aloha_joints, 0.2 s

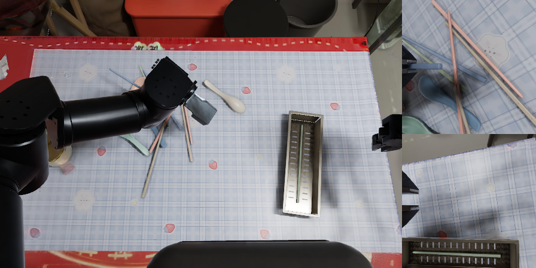R joints -66 -74 86 -94 39 -56 53, 354 -391 179, 0 0 -100, 14 99 0, 15. L joints -67 22 -106 -78 -25 36 -70, 507 151 89, 19 29 -94, -84 54 0, 6. Camera 156 33 908, 29 0 -96, 1 -100 0
[-1.171, 0.388, -1.853, -1.353, -0.430, 0.625, -1.217, 0.05, -1.151, -1.298, 1.495, -1.636, 0.687, -0.985, 0.931, 0.14]

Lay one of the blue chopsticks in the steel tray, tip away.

[-1.171, 0.391, -1.851, -1.359, -0.430, 0.626, -1.216, 0.00, -1.151, -1.298, 1.495, -1.635, 0.687, -0.985, 0.931, 0.15]
